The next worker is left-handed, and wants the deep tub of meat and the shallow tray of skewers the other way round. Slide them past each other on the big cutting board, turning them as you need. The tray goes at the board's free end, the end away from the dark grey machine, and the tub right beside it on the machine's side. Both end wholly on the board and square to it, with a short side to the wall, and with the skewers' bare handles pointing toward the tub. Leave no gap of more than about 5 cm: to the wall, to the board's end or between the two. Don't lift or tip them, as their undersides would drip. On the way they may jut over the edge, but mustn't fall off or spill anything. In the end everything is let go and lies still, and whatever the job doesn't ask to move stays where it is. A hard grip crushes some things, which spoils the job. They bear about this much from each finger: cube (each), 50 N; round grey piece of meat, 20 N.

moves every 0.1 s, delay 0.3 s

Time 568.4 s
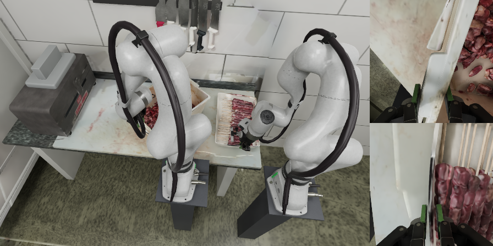C554 R581783419488599512502488599018e620619415 L431757440506600499554498584040e471598395

hold
R499499500500501500481
R499499500500501500481
R499499500500501500484
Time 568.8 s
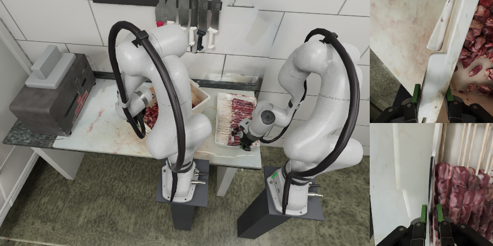C554 R581783419488599512500488599018e621619415 L431757440506600499554498584040e471598395

R499499501500501500492
R499499501500501500492
R499499501500501500492
hold
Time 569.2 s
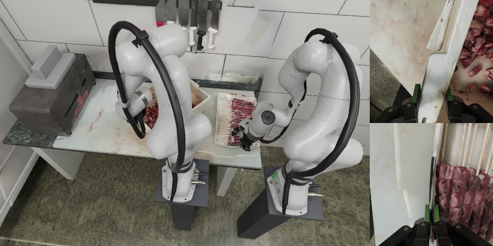C554 R581783419488599512501488599008e621619415 L431757440506600499554498584040e471598395

hold
hold
hold
hold
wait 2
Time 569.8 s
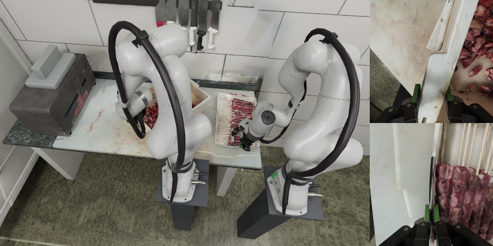C554 R581783419488599512502488599008e621619415 L431757440506600499554498584040e471598395

hold
hold
hold
hold
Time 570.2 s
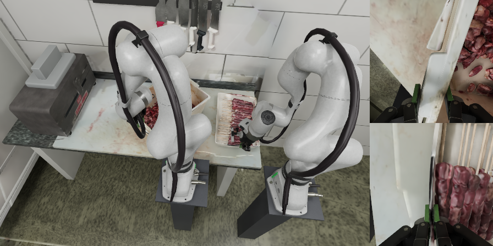C554 R581783419488599512502488599008e620619415 L431757440506600499554498584040e471598395

hold
R502499506500497500492 L506501498500498500490
R505501512500495500492 L512501496
R507503517500494500492 L517501494
R509504521500492500492 L522502493
R511506524501492500492e516510508 L528502489498495499490
R513508526501492500492e520512509 L534503485497493498490
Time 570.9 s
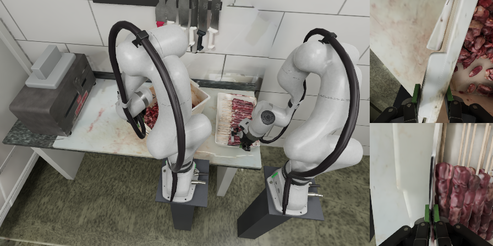C554 R581783419488599512501488599008e620619415 L431757440504600500555498584040e472598395

R514510525501492500492 L544504480495490498490
R515511525500493500492 L550502477494487498490
R515513526500493500492 L554505476492486498490
R516511526500493500491 L556505476491485498490
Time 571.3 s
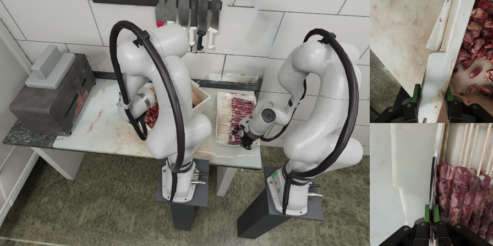C554 R583783421488599511497488599008e620619415 L433757439502600501553498585040e473597394

R516513527501493500491e521517512 L556504478491485498490
R517515528501493500491e522518513 L556506479491484498490
R517513528501494500491 L556504482491484497490
R516515529501495499491 L562503482490481497490e517494490
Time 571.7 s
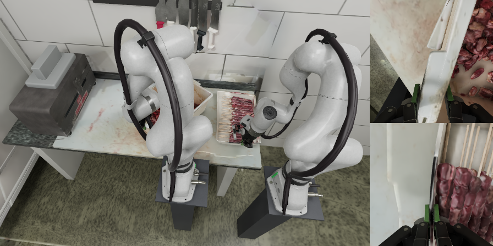C554 R584783424487599510493489599009e622620416 L443757435501600498544502590040e476595392

R515514530501495499491 L572505482490478497490e519495492
R514516531501495499491 L577505484491477497490e520495493
R513515528501496499491 L577507484491476497490e520496495
R511517524501496499491 L571504485491479497490
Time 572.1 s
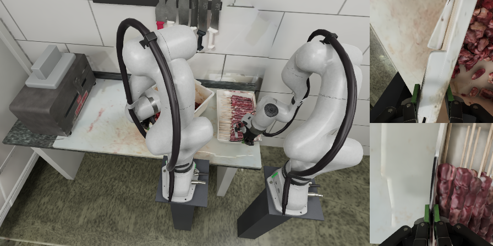C554 R586783427486599509490490599009e623621417 L446757434500600498543502590040e478595391

R509516521502497499491 L569506484490478496490e518496496
R508517518502497498491e511517511 L570506484490477496490e518496496
R508517522502497498491 L574508486491478496490
R509516526502497498491 L566508489492482497490e517499503
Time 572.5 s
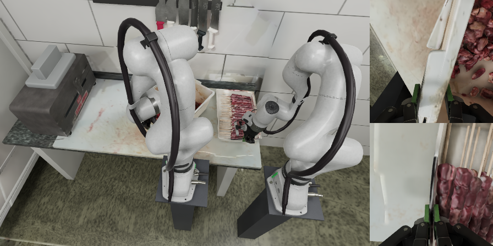C554 R587783430485599508489491599009e624621417 L449757434500600498539502592041e479594390

R508515528502497499491 L570511491492479496490
R508514531502497499491 L576508494492477496490e521500506
R507515529502497499491 L576510494492477496490e521501508
R507515526502497499491 L569509494491479497490e519500507
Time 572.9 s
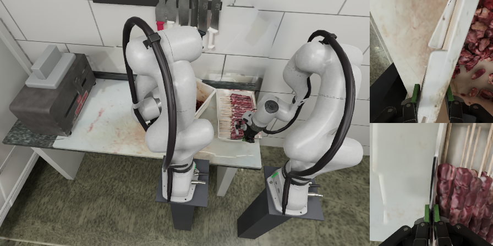C554 R587783431486599507489491599009e624621417 L456757434501600497532502595041e481594389

R505517524502497499491 L576511496491477496490e521502511
R504519525501496499491e498519514 L571510499492481497490
R503520527501497499491 L564509497492482497490e518502510
R502522527502497499491 L566509499492481497490
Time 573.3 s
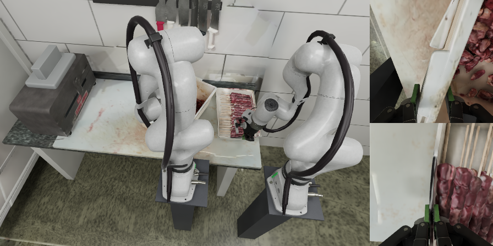C554 R587783433486599507490491599008e623622418 L462758434502600497525502597042e483594389

R502524526502497499491 L556510499492485497490
R502521523502497498491 L542509498493490498490
R502523524502496498491e499522515 L534506498493491498490e509502508
R501525525502497499491e499524516 L537506500493490498490
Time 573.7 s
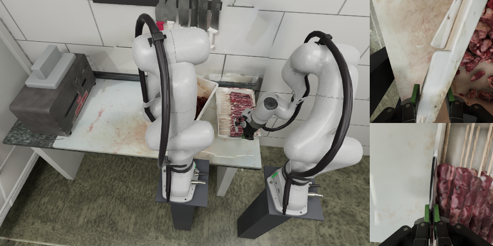C554 R587783435486599507490492599009e622622418 L473758435504600497514503599042e486593389

R501525525502497499491 L538506501492489497490e510503510
R502526523502497499491 L538505501492489497490
R502526521502497498491 L538505501492488497490e510502509
R503525520502497498491 L538505501492488497490
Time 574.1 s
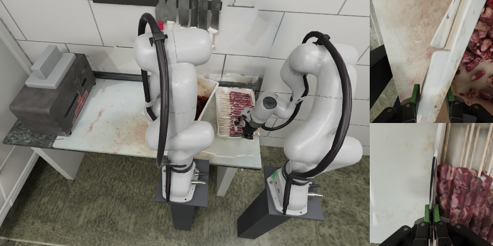C554 R586783436486599507490492599009e620622418 L473758435503600498515502599042e487593389

R503524519502497498491e503524516 L531506501492490497490
R503522519502498498491e504524516 L523505501493493497490
R500500500500500500491 L500500500500500500490
R500500500 L500500500
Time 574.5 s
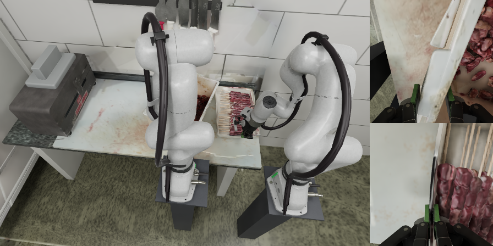C554 R586783437486599506490492599009e620623418 L478758435504600496510503599042e488593389

L500499499
hold
R502500499
R502500499
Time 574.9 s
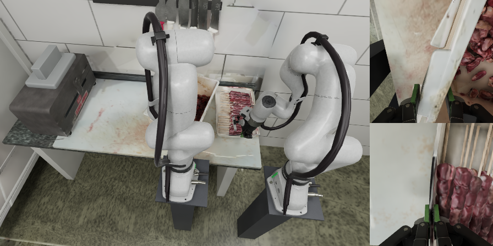C554 R585783437486599506492492599009e620623418 L478758435504600496510503599042e488593389

R503500499
R503500499
R503500499
R503500499
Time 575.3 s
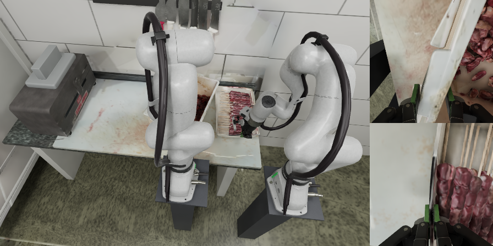C554 R585783437486599506492492599008e620623418 L478758435504600496510503599042e488593389

R503500499
R503500499
R503500499
R502500499
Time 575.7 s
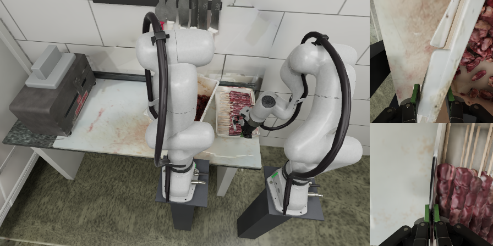C554 R585783437486599506491492599009e620623418 L478758435504600497511503599042e488593389

hold
hold
hold
hold
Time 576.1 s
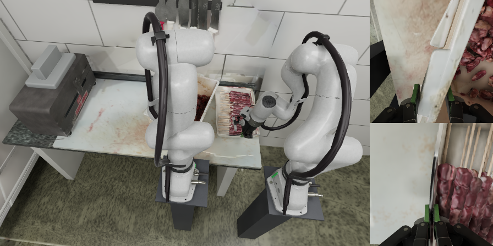C554 R585783437486599506490492599009e621623418 L478758435504600497511503599042e489593389

R496500502500503500491 L508500498499496499490
R492502506500505500491 L516502496499493499490
R490504508500506500491 L523503494499491499490
R488506509500506500491 L529505493498489500490
R488508510500505500491 L534505491496488500490
R487510510500505500491 L538507489495486500490
R487512510500504500491 L541507488493485499490
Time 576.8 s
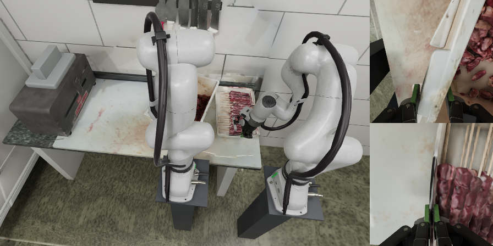C554 R585783437486599506492492599009e621623418 L481758435504600497508503600042e490593389

R486514510500504500491 L543509486492485499490
R486515511500504500491 L543511486491485498490
R485517511500505500491 L543511487490485498490
R484517511500505500491 L549513489489483497490e518507519
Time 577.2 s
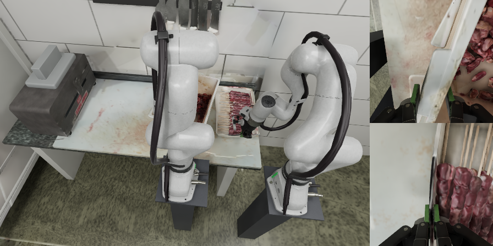C554 R585783438486599506493492599008e621623418 L489758435504600496499504600043e492593388

R483516512500505500491 L555515492488481497490
R482518512500505500491 L548517496488485497490
R483518512500505500491 L549517501487483497490e518512532
R483518512500505500491 L551519506488482497490
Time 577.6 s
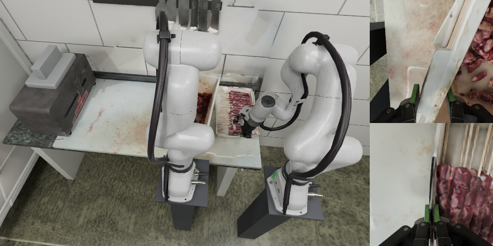C554 R584783438486599506493493599008e621623418 L494758435505600495494505600043e494593388

R483517512500505500491 L542521510490486499490
R483517512500505499492 L532520513492489499490
R483516512500505499491 L526518517493490499490e514514537
R483518512500505499491 L528521522493488499490e515517543
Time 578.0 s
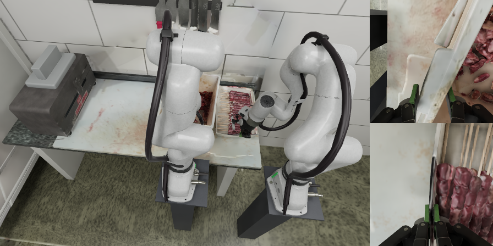C554 R583783438486599507494492600008e620623418 L502758436508599491484510598045e495593389

R485520511500504500491 L529522526493488499490
R486518511500504500491 L523518527495490500490e514516540
R486517511500504500491 L524521529494489500490e515518544
R486517511500504500491 L524522532495489500490
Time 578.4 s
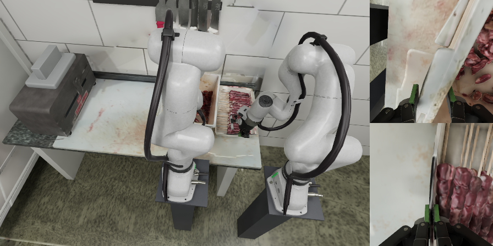C554 R582783439486599507495492600008e619623418 L503757436508599490483512598045e496593390

R486517511500505500491 L519519532496491500490
R485517511500505500491 L515516532497493500490
R485518511500505500491 L513513533498493500490e511514534
R485518511500505500491 L513513533498493500490
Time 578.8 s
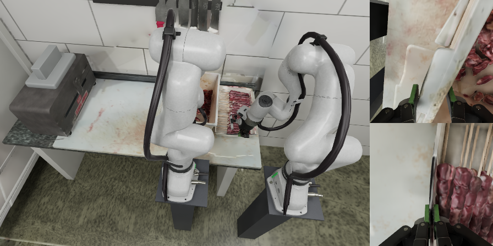C554 R582783439486599507495492600008e618623418 L506758438509599487480514597046e497594391

R485517511500505500491 L511515531499494501490
R485516511500505500491 L509513529499494501490e510513531
R485516511500505500491 L509515529499494501490
R500500500500500500491 L500500500500500500490
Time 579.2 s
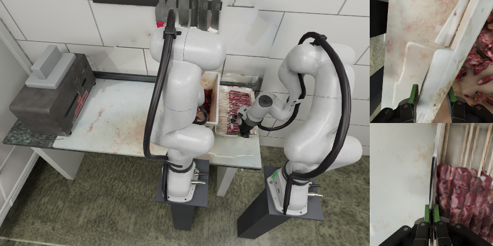C554 R582783439486599507495492600008e618623418 L507758439509599486479516596046e497594392

L500500500
L500499499
hold
hold
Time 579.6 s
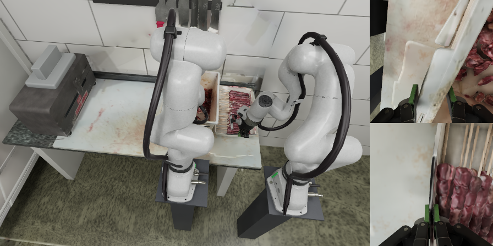C554 R582783439486599507495492600008e618623418 L508758440510598486478516596047e497594392

hold
hold
hold
hold
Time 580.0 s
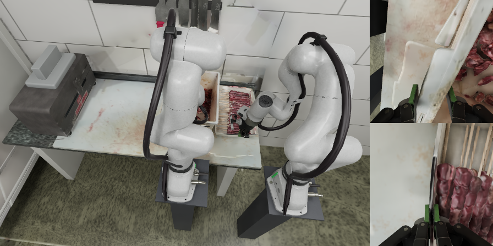C554 R582783439486599507495492600008e618623418 L508758440510598486478516596047e497594392

hold
hold
hold
hold
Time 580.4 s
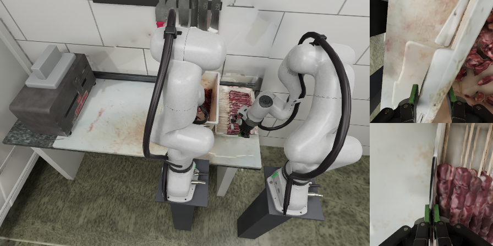C554 R582783439486599507495492600008e618623418 L508758440509598486478516596047e497594392

hold
hold
hold
hold
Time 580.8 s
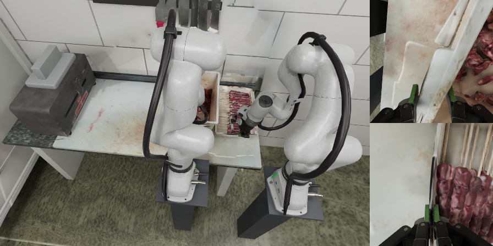C554 R582783439486599507495492600008e618623418 L508758440509599486478516596046e497594392

hold
R498500500500500500514 L500500499500500500518
R498500500500500500514 L500500499500500500518
R498500500500500500514 L500500499500500500518
R502503500500501499505 L501501499499500500511
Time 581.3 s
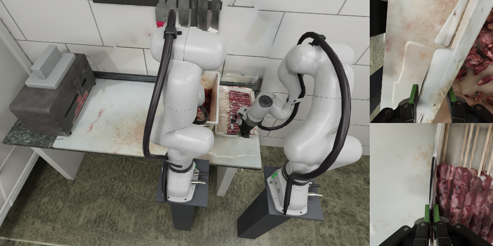C554 R582783439486599507495492600008e617622418 L508758440509599486478516596046e497594392

R505507497 L501504499
R506508496 L501506500
R507508496 L501506500
R506508495 L501506501
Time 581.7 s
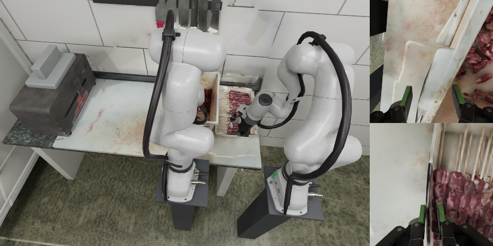C554 R580781440485599508495491600022e617622417 L508756440510599487478515596065e497593390

R504507496 L501506502
R502506498 L501505503
R501503500 L502503504
L502502503
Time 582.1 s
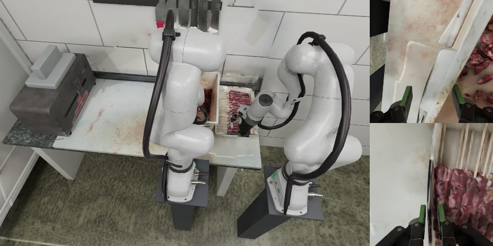C554 R581783439486599507497493600022e617622418 L507757439510599486478516596065e497594391

R500499502 L501500502
R500499502
R500486502 L501485499
R500472502 L501472499
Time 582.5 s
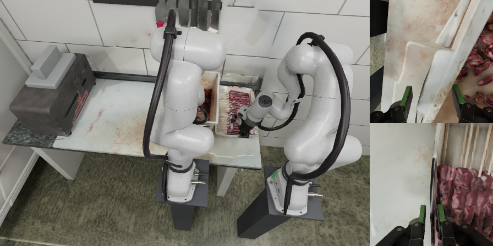C554 R582783438486599507497493600022e617623418 L508758440509598485478517596065e497594392

R500450501 L500449500
R498429500 L499430500
R496418500 L498421499503499498500
R493414499 L496419498504498498500
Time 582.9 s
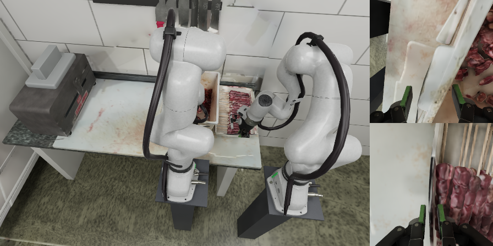C554 R582781439487599506496494600022e613620415 L508754440508598483479518596065e495593386

R492427496 L496432495504499498500
R496442493 L496445494503499499500
R501465491 L496466494
R505481491 L497482495
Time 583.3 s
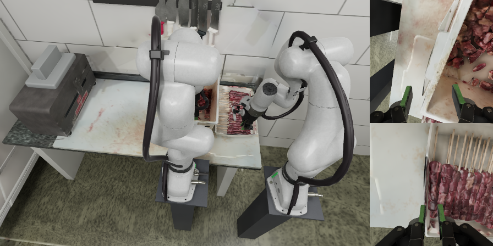C554 R581757441486599508494491599022e602609401 L509731441509598484478518596065e490590365

R507491491 L497493496
R507495491 L497498496
R505495492 L497500496
R503495493 L497500497
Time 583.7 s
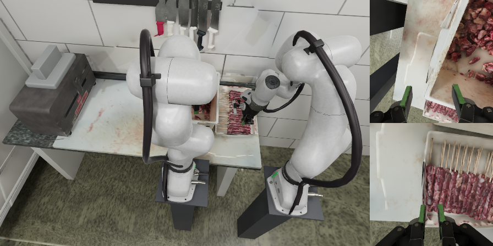C554 R580752441486599509494490599022e600604395 L509725441510598485478517596065e488591355

R502495495 L497500497
R500495498 L498499497
R500496499 L499499498
R500498500
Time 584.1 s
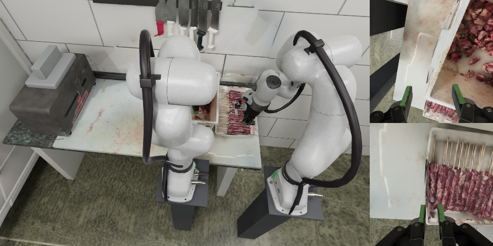C554 R582752439487599507495492600022e600604394 L508725440510598485478517596065e487591354

hold
hold
hold
hold
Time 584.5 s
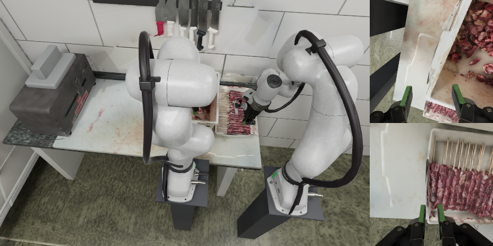C554 R581750439486599507496492600022e600604394 L508725440510598485477517596065e487591353

hold
hold
hold
hold
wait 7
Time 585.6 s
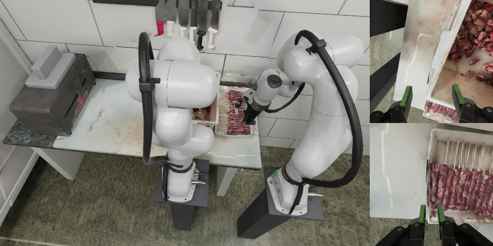C554 R582750439486599507496492600022e600604394 L508725440509598485478516596065e487591353

hold
